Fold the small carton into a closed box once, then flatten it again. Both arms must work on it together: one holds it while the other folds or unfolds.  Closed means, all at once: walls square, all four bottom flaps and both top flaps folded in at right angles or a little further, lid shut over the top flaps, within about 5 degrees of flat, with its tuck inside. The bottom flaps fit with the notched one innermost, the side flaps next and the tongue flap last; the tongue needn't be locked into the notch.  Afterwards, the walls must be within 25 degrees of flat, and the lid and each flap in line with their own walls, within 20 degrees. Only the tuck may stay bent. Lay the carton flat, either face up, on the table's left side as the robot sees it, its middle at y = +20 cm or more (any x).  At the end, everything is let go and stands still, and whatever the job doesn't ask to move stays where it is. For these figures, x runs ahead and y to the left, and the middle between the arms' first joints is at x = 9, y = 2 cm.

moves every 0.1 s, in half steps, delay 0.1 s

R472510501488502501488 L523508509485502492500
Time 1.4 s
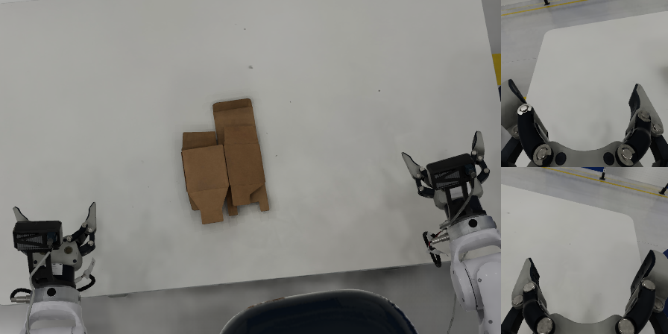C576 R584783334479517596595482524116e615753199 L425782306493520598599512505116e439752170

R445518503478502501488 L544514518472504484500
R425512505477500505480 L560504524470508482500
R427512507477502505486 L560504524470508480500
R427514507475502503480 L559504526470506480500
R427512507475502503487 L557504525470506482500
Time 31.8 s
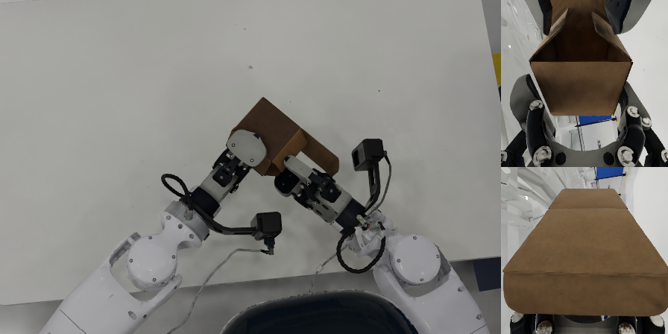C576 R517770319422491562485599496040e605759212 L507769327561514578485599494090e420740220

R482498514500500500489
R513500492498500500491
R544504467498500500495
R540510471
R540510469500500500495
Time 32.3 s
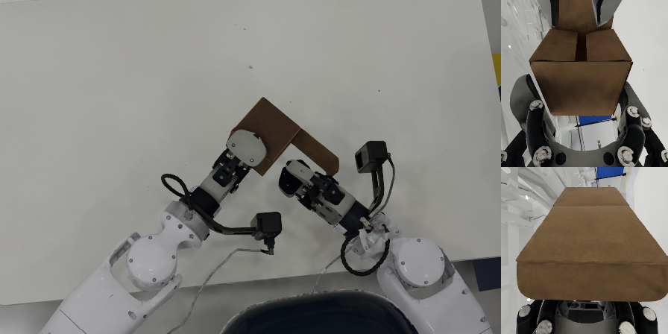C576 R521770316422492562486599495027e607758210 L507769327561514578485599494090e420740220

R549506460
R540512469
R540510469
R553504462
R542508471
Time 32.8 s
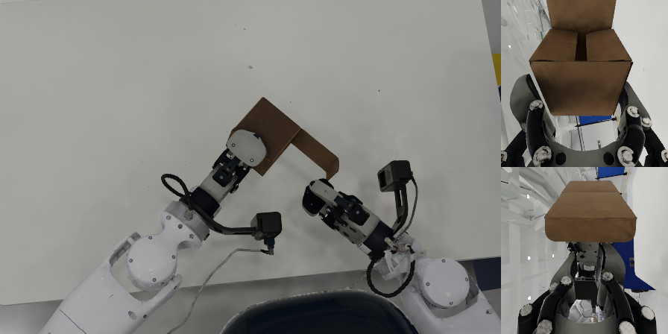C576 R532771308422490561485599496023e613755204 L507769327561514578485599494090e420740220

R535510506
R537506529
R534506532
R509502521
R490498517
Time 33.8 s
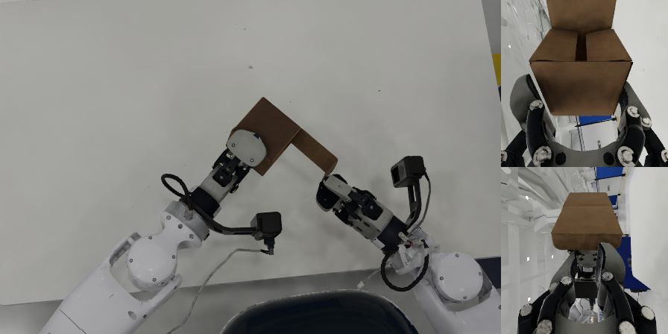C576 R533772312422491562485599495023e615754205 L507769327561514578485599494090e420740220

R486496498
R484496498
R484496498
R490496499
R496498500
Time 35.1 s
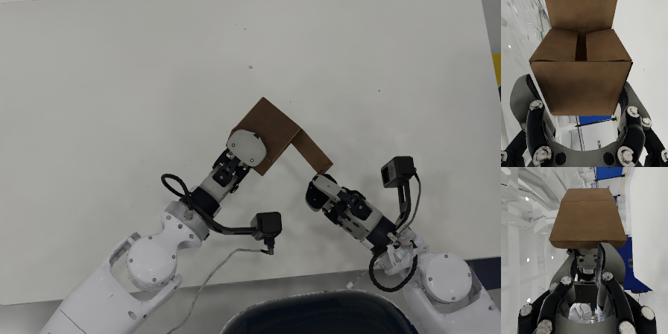C576 R530771312422491562485599495023e613755204 L507769327561514578485599494090e420740220

hold
hold
R523506481
R543508459
R541510465500502498500
R518494484 L500500500490498487490
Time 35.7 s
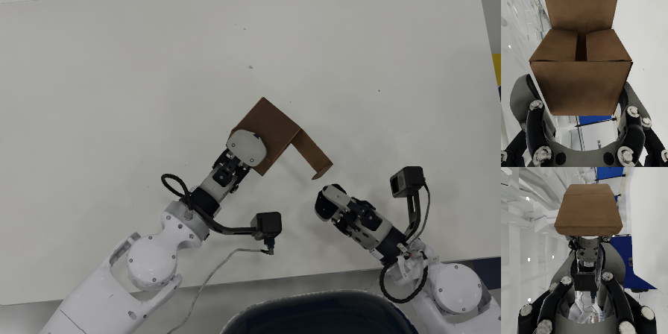C576 R535772306422491563485599495023e616753201 L507769327561514578485599494090e420741219

R504476499 L500500500479496475490
R501468504 L500498502477494471490
R503470504 L502496500478494469490
R502470502 L502498500478494469490
R502470502 L500498500478494469490
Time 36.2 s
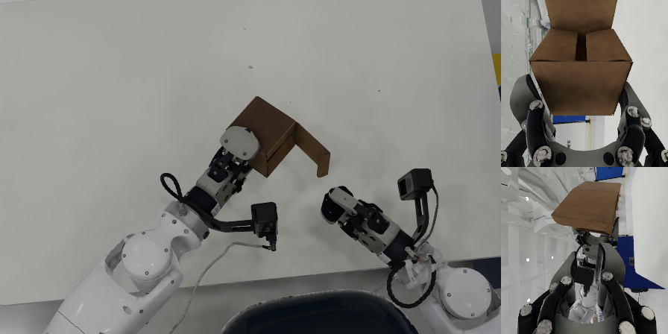C576 R536766306422492563486599495023e618751199 L506769327561514578511596474090e421743218

R502470502 L500498500478494469490
R501472504 L500498500477494471490
R501472504 L502498500477494471490
R501470504 L502496502478494469490
R501470504 L502496500478494469490
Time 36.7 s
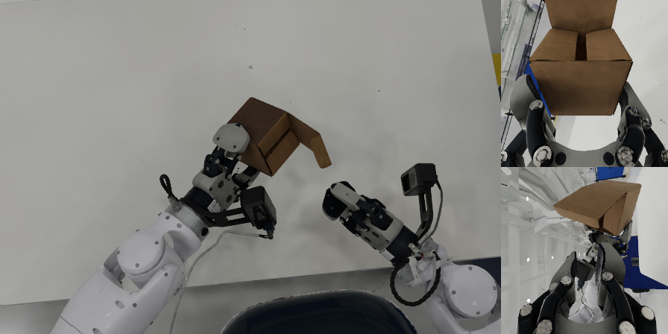C576 R536759307422492563486599495023e620750199 L506769327561514578538581456090e424745215

R502470502 L500498502478494469490
R491470511 L500498500478494469490
R481470522 L500498502478494469490
R474466527 L500500500476494469490
R472466529 L500498502475494471490
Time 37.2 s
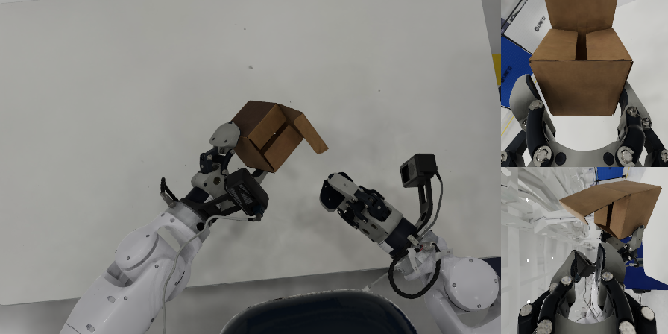C576 R533752310423492563486599495023e619751202 L506769327561514578560556443090e427748213

R470468529502498500500 L498500502477494471490
R470466529 L500496502478494469490
R472470527502500500504 L500500500479494471490
R477474523 L498500502483494478490
R482480518 L498502500486496482490
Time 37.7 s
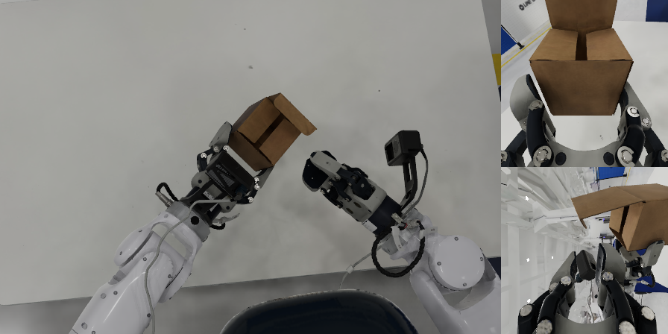C576 R526746316422492562486599495025e615755209 L506769327561514578573528438090e430751210

R491486511 L500498502491498489490
R493490509 L500498500493498491490e513508492
R491490511 L500498502493498491490e513510492
R490488513 L500500500491498489490
R491488511 L500500502491498489490
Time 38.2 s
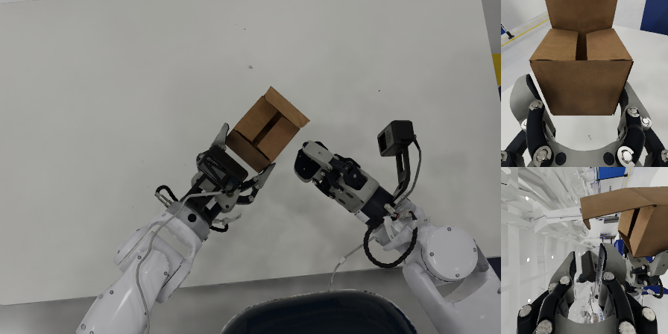C576 R523743319422492562486599495026e613756212 L506769327561514578576516437090e432752209

R491490511 L498502502493496491490
R491490511 L498500502493496491490
R495492507 L500500500495498493490
R498494504
hold
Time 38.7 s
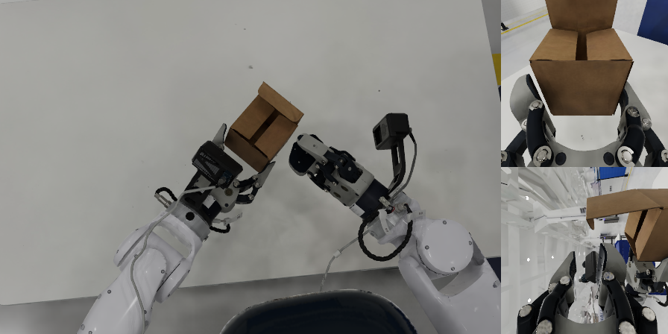C576 R522742321422492562486599495026e611757215 L506769328561514578578509438090e433753208

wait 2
R489498509
R478498517
R473498521
R475498521
R484498512
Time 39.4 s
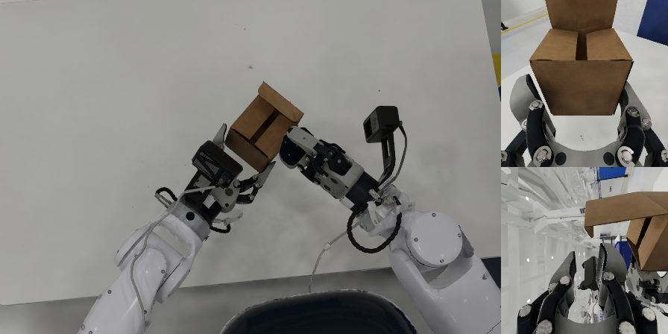C576 R517742324422492562486599496026e609758218 L506769328561514578578508438090e433753208

R487498510
R486500512
R484500512
R489500509
R495496505
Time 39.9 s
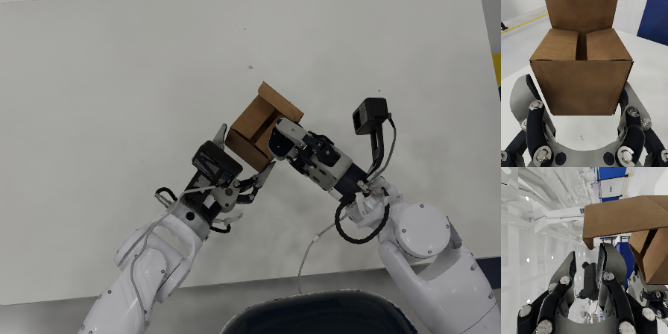C576 R514741326422492562486599496026e606759222 L506769328561514578578508438090e433753208

R500494502
R502490502
R502488502
R504488502
R504490502
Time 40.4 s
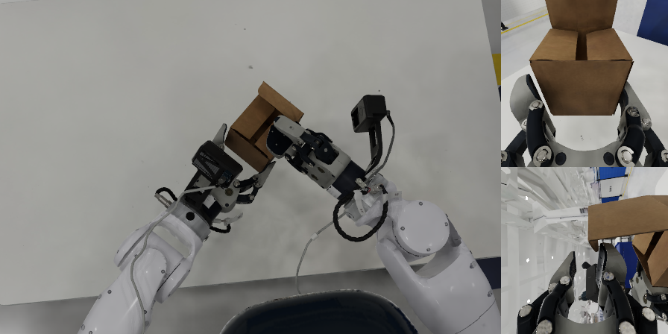C576 R513740327422492562486599495026e605759222 L506769328561514578578508438090e433753208

R504492502
R502496500
R502498500
hold
hold
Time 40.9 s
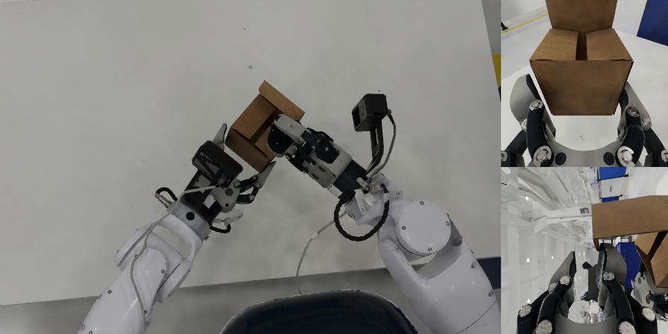C576 R514739327422492562486599496026e605759223 L506769328561514578578508438090e433753208

R502498500
R502496500
hold
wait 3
R505506495
R510512487
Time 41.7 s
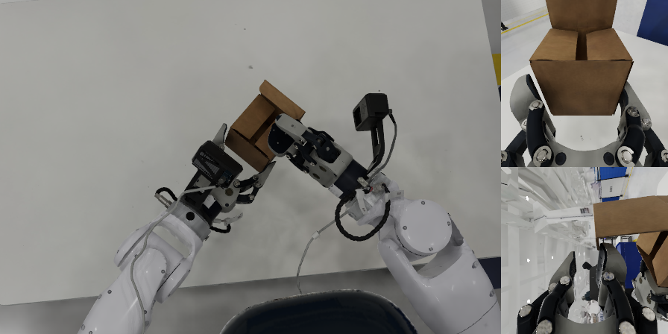C576 R514738327422491562486599496026e607758221 L506769328561514578578508438090e433753208

R528512469
R546506455
R546504457
R536516468 L500500500508502513490
R529524475 L500500500519504525490
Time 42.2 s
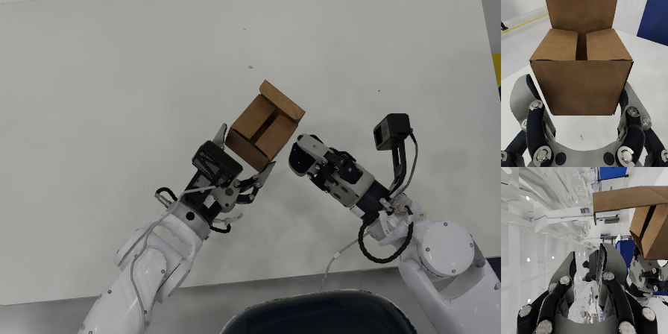C576 R523740318422491562485599496026e613756213 L506769328560515578578513438090e433753209

R529532477 L500496500525506529490
R529532477 L500498500525506529490
R529532479 L500500500523506529490
R529534479 L502500498522506531490
R529534479 L500498500524506531490
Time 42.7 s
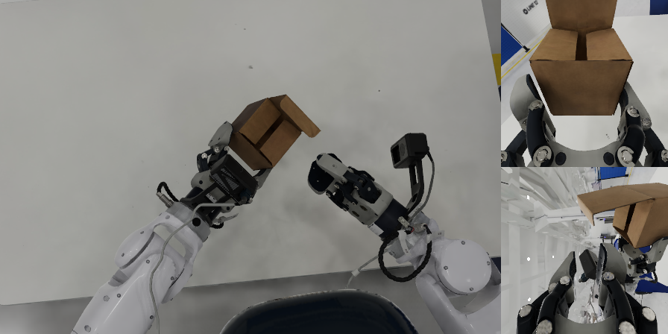C576 R530746313422491562485599496026e618753205 L506769328560515579567546441090e429750211

R529534479 L502496500525508529490
R529534479 L502498500523508529490
R529534479 L500500500522506531490
R524534483 L500500500524506531490
R518534488498500502500 L500498498524506531490
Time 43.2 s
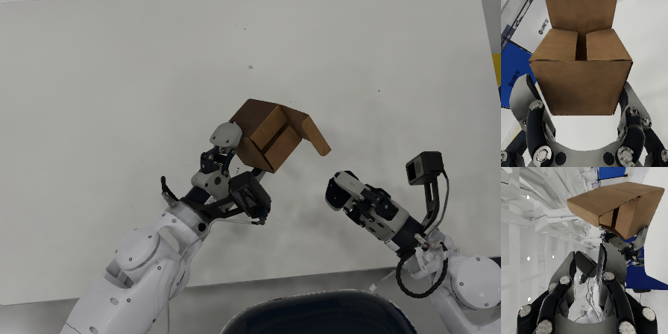C576 R537754308422491562486599496026e621750200 L506769328560514579546574451090e426748213

R507536495 L500498498525506529490
R498538502 L500498500523506529490
R492536503 L502500500522506531490
R492532503 L500500500524506531490
R494532503 L500500498525506529490
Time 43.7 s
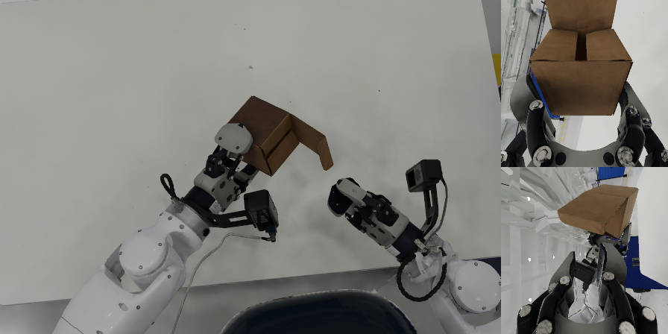C576 R537762308422491562485599495026e620750200 L507769327560514578521592468090e423745216

R494532503 L498500500522506531490
R494530503498500500495 L500500500521506529490
R492526503498500500495 L500498500517504522490
R494520503 L500500500514504518490
R496512501 L500500500509502511490
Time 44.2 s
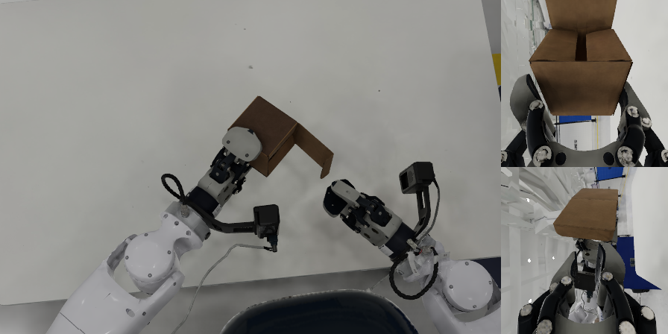C576 R536769309423491563485599494022e617752201 L507769327561514578498599484090e421743218

R496510500 L498498502507502509490
R494512499 L498500500508502513490
R494516501 L498500500512502516490
R494516501 L500500498512504514490
R496512501 L500500500507504509490
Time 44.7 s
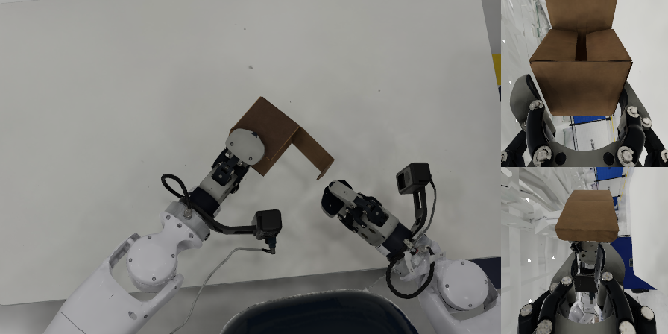C576 R536772310423491563485599495022e616753202 L507769327560513579487599493090e421742219

R496506500 L498500502
hold
hold
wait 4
R490498501
R483496504
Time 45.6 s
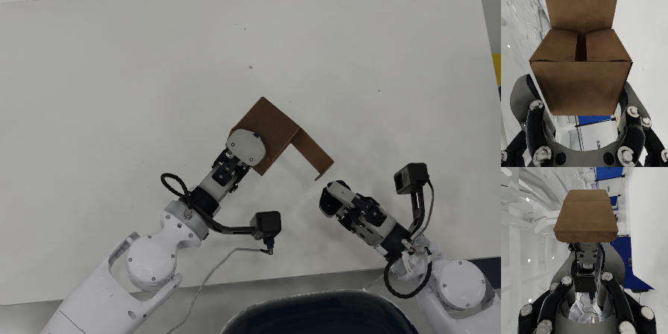C576 R535773310422492562485599495022e615754203 L506769327561514578485599494090e420741219

R481494504
R485494504500502500500
R485494504
R488496502
R492496503
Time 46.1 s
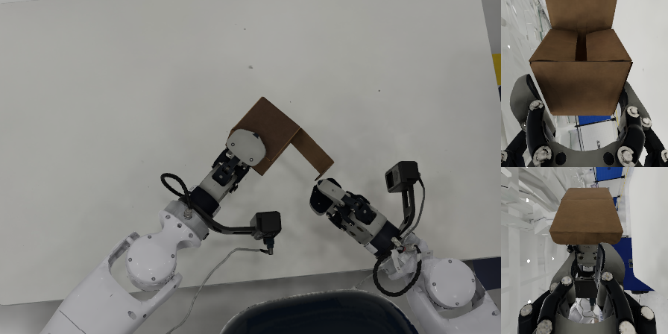C576 R531771311423492563485599495022e613755203 L506769327561514578485599494090e420741219

R496498503
R495498505
R495500505
R498500504
hold
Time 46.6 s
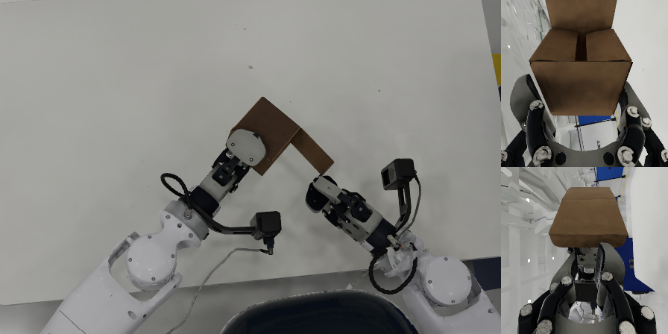C576 R530771312423491563485599495022e612755204 L506769327561514578485599494090e420741219

hold
hold
R498502502
R498500504
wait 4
R519504494
R538506487500502500500
